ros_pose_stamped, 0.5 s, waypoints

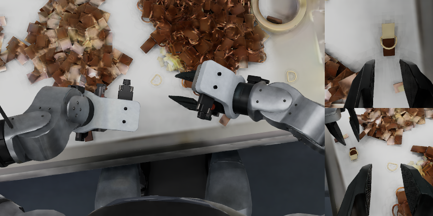R 216 -13 78, 23 85 -47, 94 -31 -10, 32. L 173 111 26, -1 -23 -97, -99 10 -1, 28. Camera 133 -6 715, 8 3 -100, -1 -100 -3
right_pose: {position: {x: 0.2163, y: -0.0125, z: 0.0776}, orientation: {x: -0.709, y: -0.480, z: -0.391, w: 0.338}}
right_gripper: {position: 0.0319}
left_pose: {position: {x: 0.1730, y: 0.1107, z: 0.0260}, orientation: {x: 0.664, y: -0.738, z: 0.083, w: 0.082}}
left_gripper: {position: 0.0276}

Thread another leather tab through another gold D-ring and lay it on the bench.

right_pose: {position: {x: 0.2322, y: 0.0083, z: 0.0565}, orientation: {x: -0.813, y: -0.449, z: -0.300, w: 0.217}}
right_gripper: {position: 0.0331}
left_pose: {position: {x: 0.1647, y: 0.1338, z: 0.0448}, orientation: {x: 0.396, y: -0.915, z: 0.041, w: 0.059}}
left_gripper: {position: 0.0294}
